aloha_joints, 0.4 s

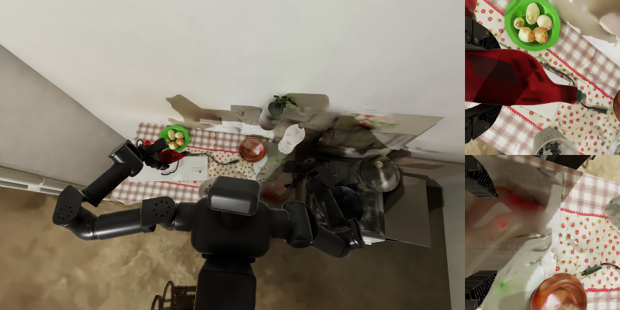R joints 24 -53 -6 -125 19 20 81, 274 -296 156, -2 34 -94, 100 4 0, 105. L joints -82 105 -93 -135 37 51 -43, 293 402 252, 16 -22 -96, -84 -54 -1, 70. Camera -3 5 1350, 31 2 -95, 8 -100 1
[-1.427, 1.834, -1.629, -2.353, 0.654, 0.885, -0.744, 0.67, 0.411, -0.925, -0.099, -2.188, 0.335, 0.350, 1.405, 1.00]

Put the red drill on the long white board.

[-1.321, 1.703, -1.840, -2.157, 0.669, 0.682, -0.502, 0.28, 0.411, -0.925, -0.099, -2.188, 0.335, 0.350, 1.405, 1.00]
